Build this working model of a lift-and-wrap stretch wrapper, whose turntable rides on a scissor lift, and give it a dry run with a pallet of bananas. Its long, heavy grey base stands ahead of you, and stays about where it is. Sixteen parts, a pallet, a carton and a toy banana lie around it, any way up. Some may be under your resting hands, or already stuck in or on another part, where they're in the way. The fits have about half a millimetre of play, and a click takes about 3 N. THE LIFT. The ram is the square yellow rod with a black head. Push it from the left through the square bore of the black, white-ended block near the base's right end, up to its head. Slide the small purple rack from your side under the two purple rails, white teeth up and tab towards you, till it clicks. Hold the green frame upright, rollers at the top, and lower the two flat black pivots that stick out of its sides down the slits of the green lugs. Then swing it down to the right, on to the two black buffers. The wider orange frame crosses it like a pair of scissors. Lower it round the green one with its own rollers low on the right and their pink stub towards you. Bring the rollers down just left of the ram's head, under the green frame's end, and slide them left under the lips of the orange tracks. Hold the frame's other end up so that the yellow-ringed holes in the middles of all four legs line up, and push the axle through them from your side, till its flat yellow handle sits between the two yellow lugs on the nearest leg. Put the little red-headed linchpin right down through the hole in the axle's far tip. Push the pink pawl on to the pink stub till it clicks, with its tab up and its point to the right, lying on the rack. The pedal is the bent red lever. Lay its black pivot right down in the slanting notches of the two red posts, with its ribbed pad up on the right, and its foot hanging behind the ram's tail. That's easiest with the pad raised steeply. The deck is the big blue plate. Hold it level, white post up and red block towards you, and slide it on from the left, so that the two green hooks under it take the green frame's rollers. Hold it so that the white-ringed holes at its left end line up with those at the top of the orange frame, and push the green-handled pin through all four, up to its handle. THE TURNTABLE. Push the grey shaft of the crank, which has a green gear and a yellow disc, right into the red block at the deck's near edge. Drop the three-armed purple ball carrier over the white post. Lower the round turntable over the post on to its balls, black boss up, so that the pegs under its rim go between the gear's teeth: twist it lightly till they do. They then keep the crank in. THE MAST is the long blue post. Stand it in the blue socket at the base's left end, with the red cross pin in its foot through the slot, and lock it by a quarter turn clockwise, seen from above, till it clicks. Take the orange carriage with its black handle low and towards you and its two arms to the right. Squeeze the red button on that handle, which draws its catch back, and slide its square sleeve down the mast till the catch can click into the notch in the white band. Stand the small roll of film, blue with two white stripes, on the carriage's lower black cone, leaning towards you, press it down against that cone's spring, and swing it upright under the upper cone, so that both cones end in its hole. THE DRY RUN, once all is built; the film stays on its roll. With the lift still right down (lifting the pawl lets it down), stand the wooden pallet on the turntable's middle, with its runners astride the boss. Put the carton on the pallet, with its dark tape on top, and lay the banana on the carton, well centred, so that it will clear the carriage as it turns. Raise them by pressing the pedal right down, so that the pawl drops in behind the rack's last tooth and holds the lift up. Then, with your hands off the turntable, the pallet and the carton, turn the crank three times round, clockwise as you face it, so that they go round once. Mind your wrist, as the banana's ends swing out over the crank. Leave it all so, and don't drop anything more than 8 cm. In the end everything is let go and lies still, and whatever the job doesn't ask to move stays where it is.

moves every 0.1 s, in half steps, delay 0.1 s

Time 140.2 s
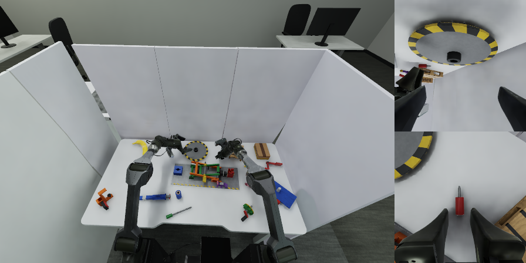C546 R543727409480593530587502550029 L485711422573557538453501588099

R490514513
R490514513
R490512511
R491506509
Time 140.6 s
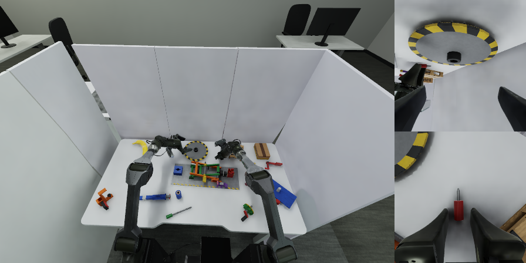C546 R543730410480593530587502550029 L485711422573557538453501588099

R492500506
R491500504503500501476
R491500504503500501476
R493500503502500499490
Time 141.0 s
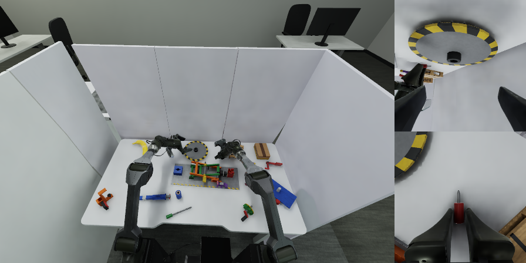C546 R543731411480593531587502550012 L485711422573557538453501588099

R494502501500498500494
R496502500500498500494
R499502498500500500494
R499502498
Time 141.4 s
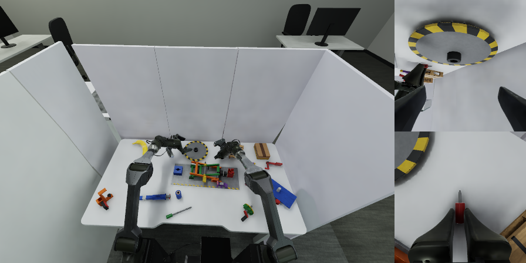C546 R542731412480593532586501550012 L485711422573557538453501588099

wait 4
R501476497
R499450498
R497420512505500502490
R492390530515498504490
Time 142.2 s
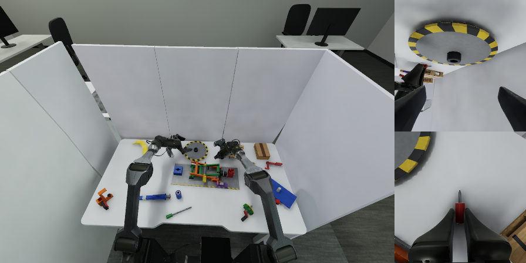C546 R542729411480593531586502550013 L485711422573557538453501588099

R482360548530498508490
R474344553538500511490
R444360512531498510490
R418382473526496510490
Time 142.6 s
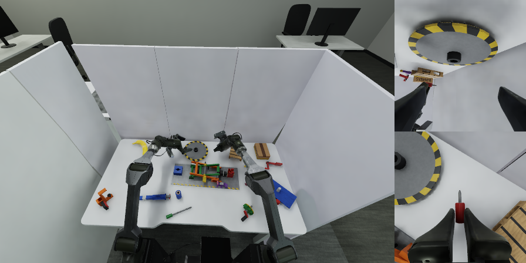C546 R539712417477588542586499551013 L485711422573557538453501588099

R403418425517492508490
R401448397509490505490
R416468380504490505490
R428476374504490505490
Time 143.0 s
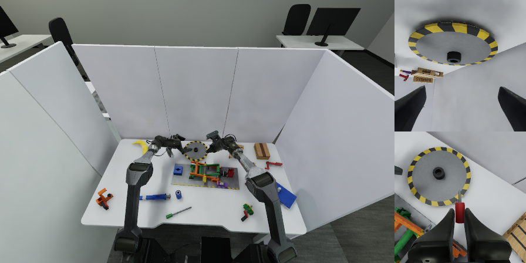C546 R523701405472584546584498555013 L485711422573557538453501588099

R446480369505490506490
R456482366507490506490
R467486363505490506490
R475490360505488506490
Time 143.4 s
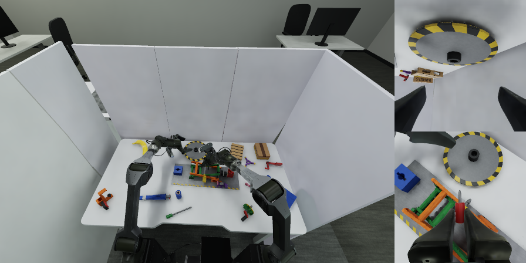C546 R514701381468584544580499560013 L485711422573557538453501588099

R491506362502488505490
R501520366500488504490
R517552387491492495490
R528580406486494489490
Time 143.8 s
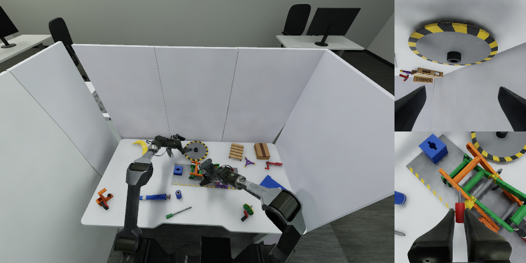C546 R514706354465585539575501566013 L485711422573557538453501588099

R538594433482498484490
R543598450480500480490
R530586474485500487490
R518572486491500491490
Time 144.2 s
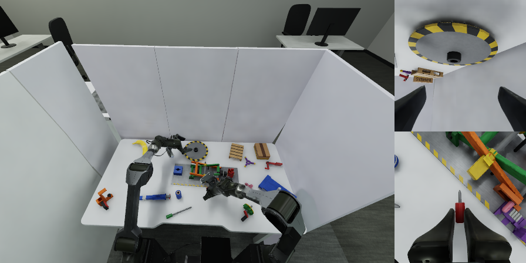C546 R519720345472591530575501566013 L485711422573557538453501588099

R505540498
R502516504
R500504504
R500500504
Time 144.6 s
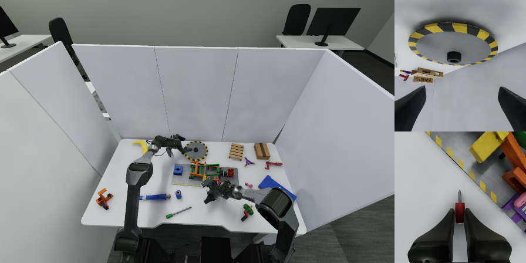C546 R521727344475593527575501566013 L485711422573557538453501588099

R500500504
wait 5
R499504503
R499510503
R499510503
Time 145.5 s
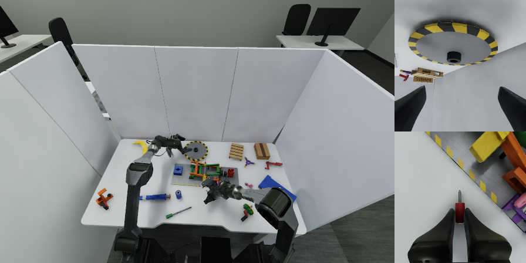C546 R521728344475593527575501566013 L485711422573557538453501588099

R499512503501500502490
R499514503
R501510502
R504508498
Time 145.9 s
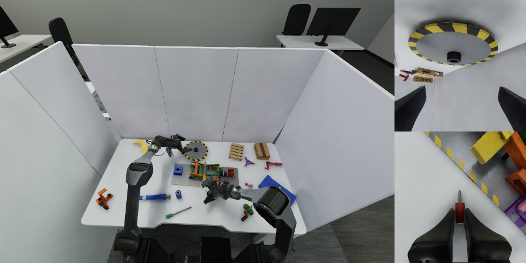C546 R520729344474592528575501567013 L485711422573557538453501588099

R504504498
R504504498
R505504498
R505502498
R504502498
hold
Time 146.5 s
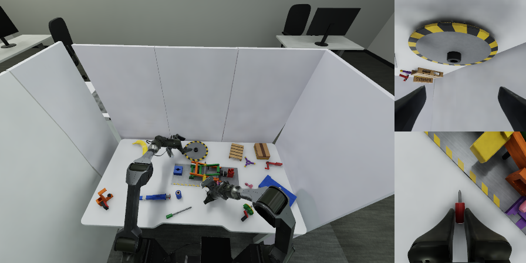C546 R520730344474592528575501566013 L485711422573557538453501588099

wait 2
R502500499500500500517
R502500499500500500517
R500500500501502502513
hold
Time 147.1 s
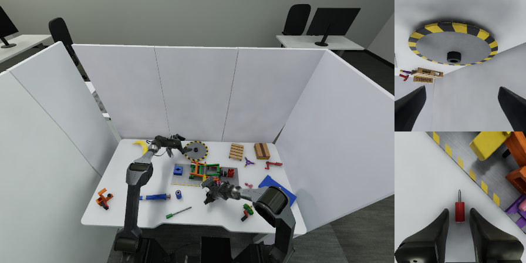C546 R521730344474593528575501567028 L485711422573557538453501588099

hold
hold
R500492496507500506500
R500484491512498512500
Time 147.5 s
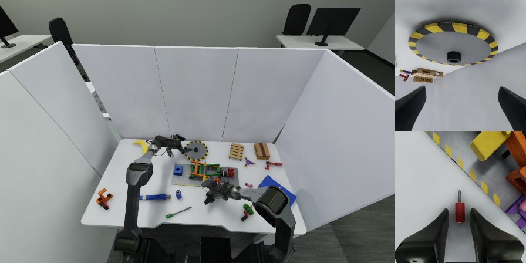C546 R521730344473592528575501566028 L485711422573557538453501588099

R498494490529498531500
R490506491545496546500
R500492491556498552500
R516478486558502551500
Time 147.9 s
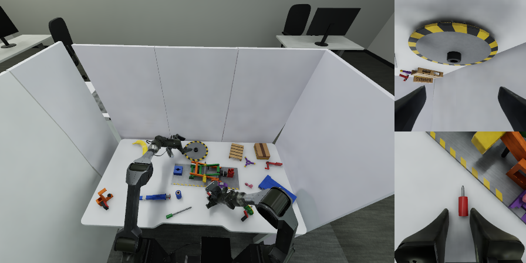C546 R521731342458581542574504567028 L485711422573557538453501588099

R526468484548502538500
R524458489542502530500
R512466497527502516500
R505482502514502507500
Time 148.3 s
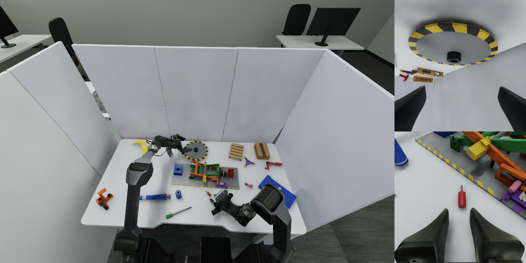C546 R525727338444558560574503567028 L485711422573557538453501588099

R501494502
hold
hold
hold
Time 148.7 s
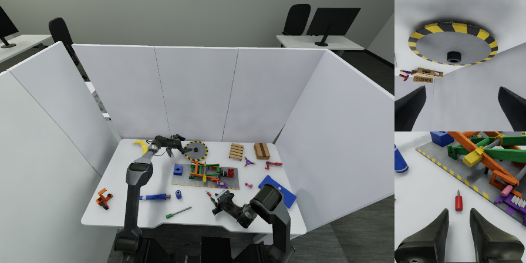C546 R526726339444554563575502566028 L485711422573557538453501588099

hold
R492508506500496500500
R486514513500494500500
R481514517
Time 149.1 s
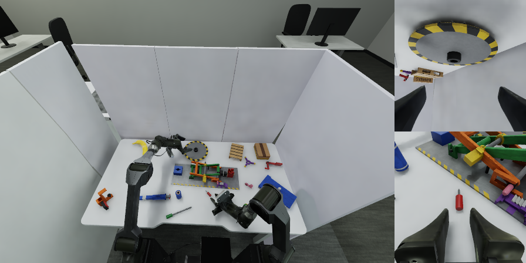C546 R525727339444555562575502566028 L485711422573557538453501588099

R481508517503494501500
R483504516
R484506514
R482506514
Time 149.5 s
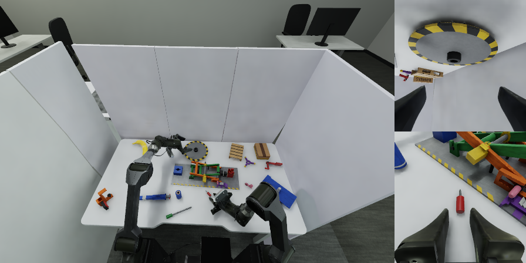C546 R523729341443555561574501568028 L485711422573557538453501588099

R482506514
R482504514
R487502510
R492502506
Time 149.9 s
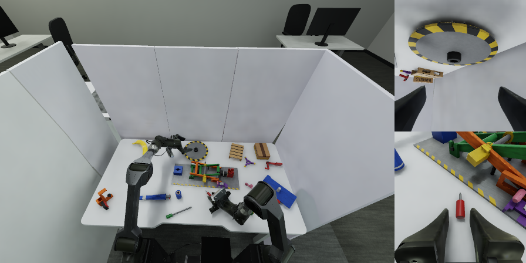C546 R522730343443554561574501568028 L485711422573557538453501588099

R493500503500498500477
R495500502500498500477
R493500503500498500490
R495500502500498500494
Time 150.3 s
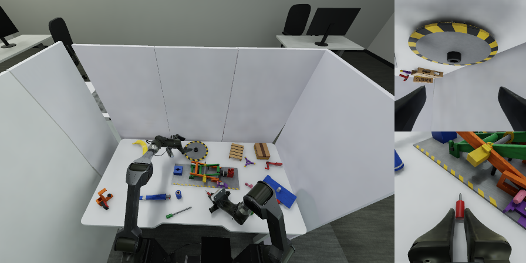C546 R521730343443554561574501568012 L485711422573557538453501588099

R495500502500498500494
R498502501500498500494
hold
hold
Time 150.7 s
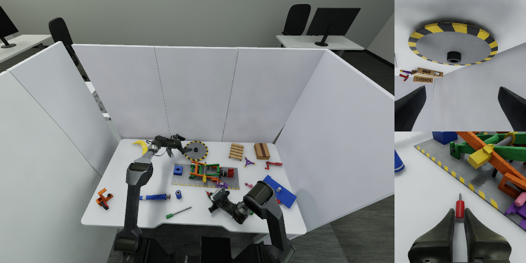C546 R521730343442554561573501568012 L485711422573557538453501588099

hold
hold
hold
R501474502
R499448503
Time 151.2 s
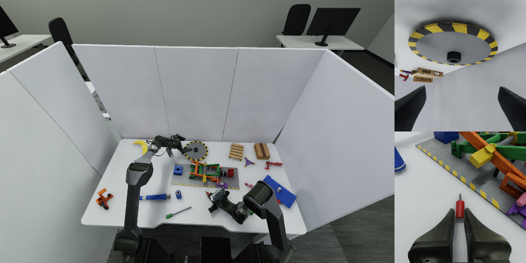C546 R521730343442554561573501569012 L485711422573557538453501588099

R487422519508496499490
R475408533514492498490
R458392554529486491490
R448380565538480487490
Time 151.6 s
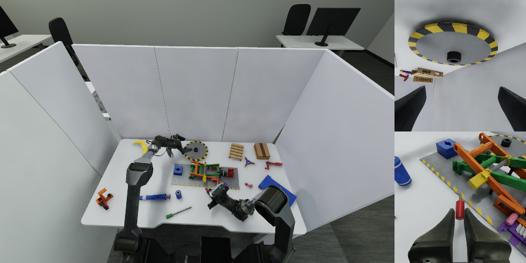C546 R518719347441552561571497571012 L485711422573557538453501588099

R443386569547472472490
R443398569550466460490
R452426563550462445490
R458446558547460439490
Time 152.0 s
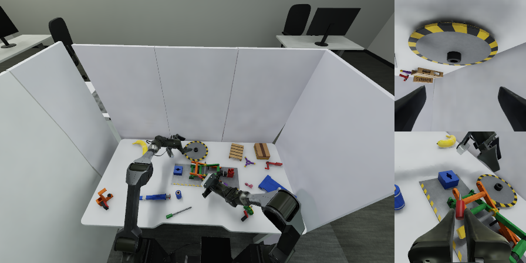C546 R508703358438546563555469577012 L485711422573557538453501588099

R464464575531468438490
R466476596516480438490
R480484612500492436490
R493484613490498434490
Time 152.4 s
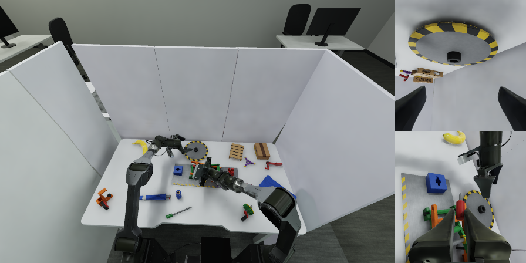C546 R500695373444555562525441576012 L485711422573557538453501588099

R511484587498490433490
R522486560510474430490
R529488540518462426490
R530486537519458426490
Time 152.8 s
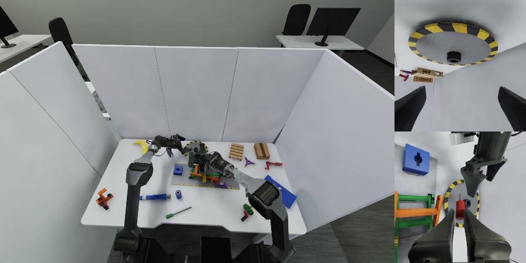C546 R500693387462571559495435576012 L485711422573557538453501588099

R538492531515458425490
R546498525510458425490
R561526510496462423490
R572550499485466421490
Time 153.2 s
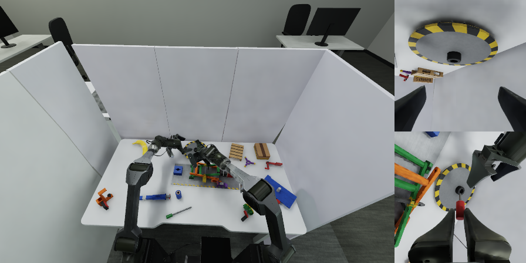C546 R505692393479579558451440563012 L485711422573557538453501588099

R571566488479474433490
R566572481476480445490
R545566484483490466490
R526558489489496481490
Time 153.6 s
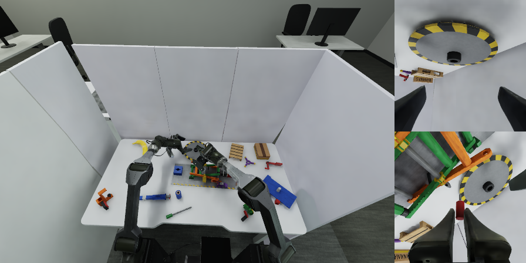C546 R516704391502589546423472558012 L485711422573557538453501588099

R511534495497500493490
R505518496
R501504497
hold
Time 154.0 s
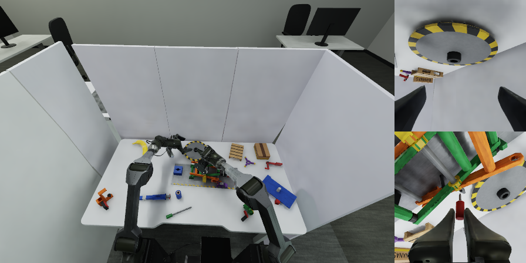C546 R517709391505590544422476557012 L485711422573557538453501588099

hold
R499496498
R499496498
R497494499
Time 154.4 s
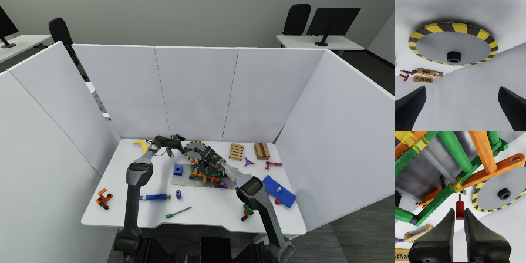C546 R517709391505590544422476558012 L485711422573557538453501588099

R498494501
R498492501
R500492500
R500494500
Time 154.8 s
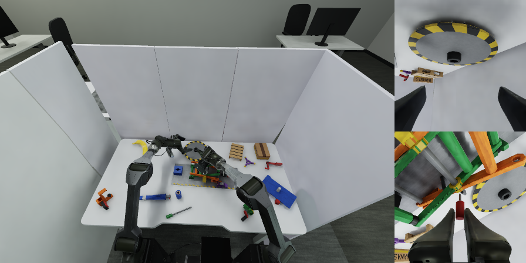C546 R517709391505590544422476558012 L485711422573557538453501588099

R500496500
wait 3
R498504501496498502490
R499504503495496502490
R496506502493494503490
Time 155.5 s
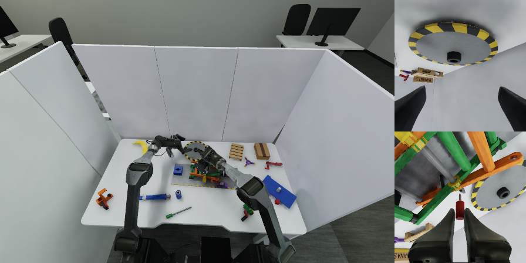C546 R517708391505589544422476558012 L485711422573557538453501588099

R497508503492496506490
R496510502493498503490
R497512499494498501490
R498514496
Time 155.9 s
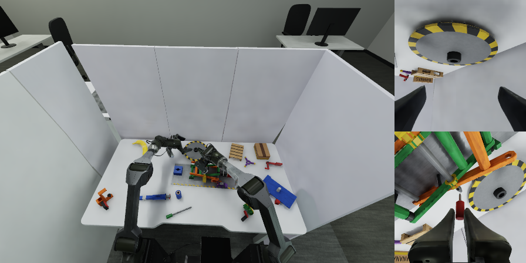C546 R517707392501590543422474557012 L485711422573557538453501588099

R500514496
R500514496
R500512496
R501508497
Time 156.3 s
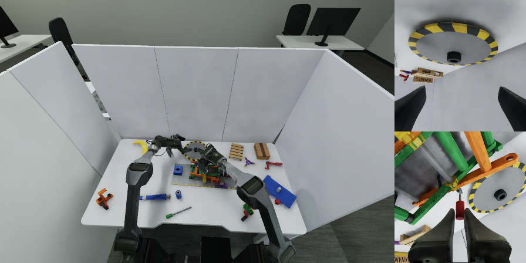C546 R517708392502591542421475556012 L485711422573557538453501588099

hold
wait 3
R497504499
R493508499
R493512499
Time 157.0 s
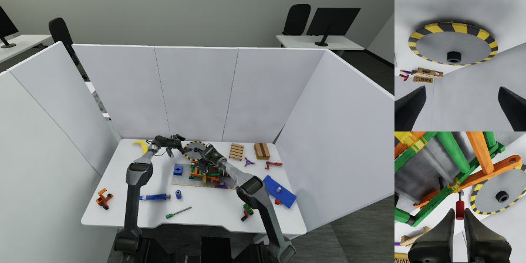C546 R517709391502591541421476557012 L485711422573557538453501588099

R493514499
R493512499
R491512500
R491516500
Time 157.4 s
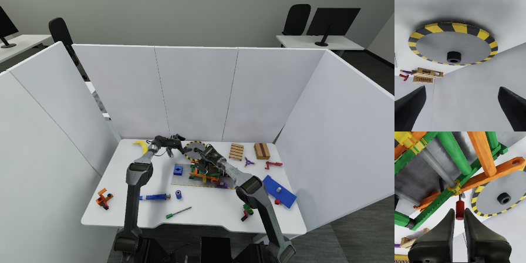C546 R517711391502591540421477557012 L485711422573557538453501588099

R489518500
R491520500
R491518500
R493514499
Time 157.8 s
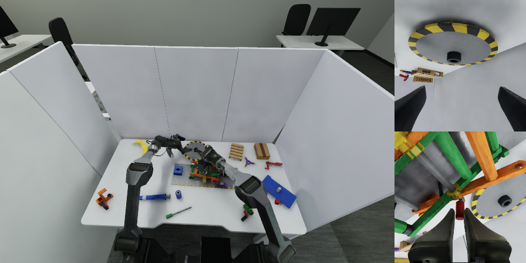C546 R516713391502592540421477557012 L485711422573557538453501588099

R493510499
R495506498
R496506500
R496506500
R495506498
R496506500
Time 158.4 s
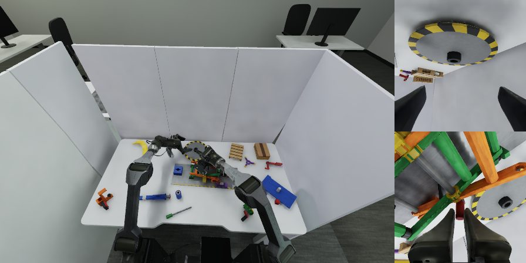C546 R515714391502591540422476557013 L485711422573557538453501588099

R496504500
R496504500
R497504499
R497506499
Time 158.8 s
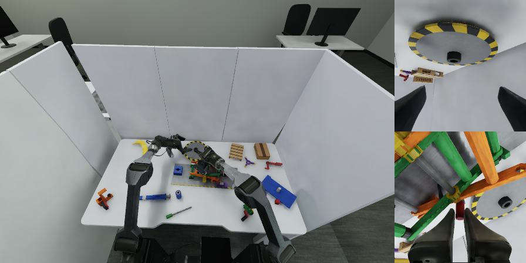C546 R515714391502591541421477557013 L485711422573557538453501588099

R497508497
R497508497
R497506497
R497506497
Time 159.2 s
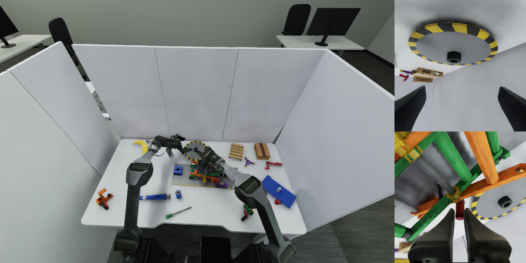C546 R515714391502591541421476557013 L485711422573557538453501588099

R497508497
R497506497
R497506497
R497508497
R497508497
R497506497498500501514
R497508497498500501510
R497506497498500501507
hold
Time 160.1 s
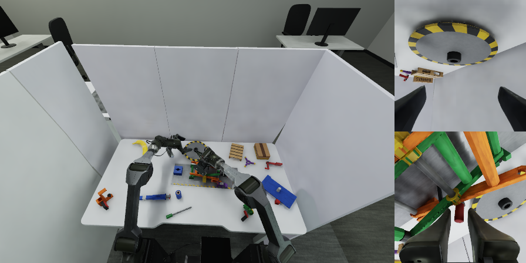C546 R515715391502591541421476556022 L485711422573557538453501588099

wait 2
R501474488
R501452478
R500436471
R502428471
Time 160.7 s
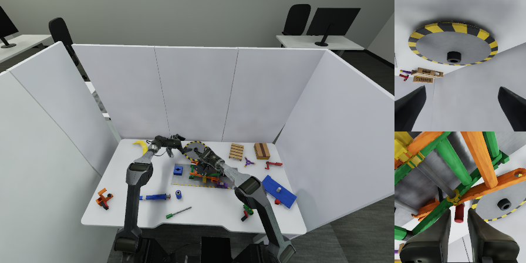C546 R514713390502591541421476556022 L485711422573557538453501588099

R503446481
R504468489
R505484496
R505488498
